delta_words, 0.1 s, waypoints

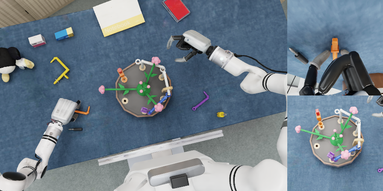R 119 820 249, -82 31 -47, -54 -18 82, 48, tips -23 95 124, -38 136 140, -30 83 79, -44 83 63, -60 81 54. L -309 1001 25, 46 88 -10, 22 -1 98, 24, tips 17 98 120, 42 120 139, 32 81 77, 43 81 61, 56 86 48. Camera 1008, 0 99 10, 100 0 0

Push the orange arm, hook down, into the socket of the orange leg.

R right 0 ccw 1 open 5t500501499i500498500 L left 1 down 1 tipright 1 close 24t498503494i500491497
